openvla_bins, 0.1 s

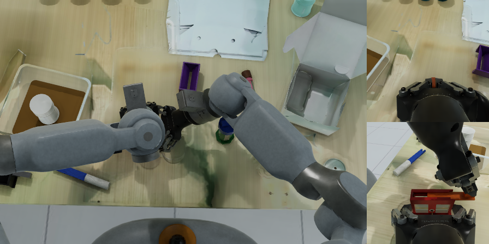R -101 39 1281, -71 36 61, -19 -93 32, 84. L -117 -44 1257, -10 -22 97, 98 -17 6, 8. Camera 1251, 0 -32 -95

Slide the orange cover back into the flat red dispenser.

128 128 128 128 128 128 109 128 130 127 128 128 128 0
